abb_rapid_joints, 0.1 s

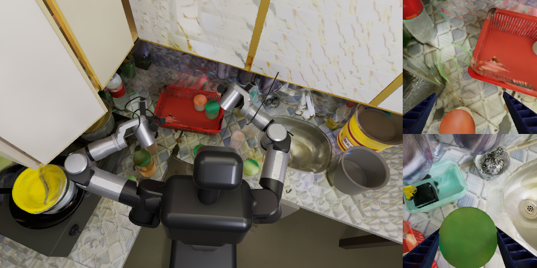R joints -98 -38 69 -64 -57 91 -2, 589 -194 164, 49 -40 -78, -63 -77 0, 77. L joints -53 94 -31 -134 63 80 16, 433 306 207, 67 13 -73, 20 -98 0, 102. Camera -193 20 1269, 47 1 -88, 5 -100 1
T_ROB_R: MoveAbsJ [-98.4,-38.2,69.5,-64.0,-57.4,90.6,-2.1], vmax, fine, tool0;
T_ROB_R: g_MoveTo 76.7;
T_ROB_L: MoveAbsJ [-53.4,93.9,-30.5,-133.7,63.3,79.6,15.6], vmax, fine, tool0;
T_ROB_L: g_MoveTo 102.0;

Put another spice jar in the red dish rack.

T_ROB_R: MoveAbsJ [-99.5,-39.4,68.6,-65.7,-58.2,90.8,-3.4], vmax, fine, tool0;
T_ROB_R: g_MoveTo 36.1;
T_ROB_L: g_MoveTo 103.4;
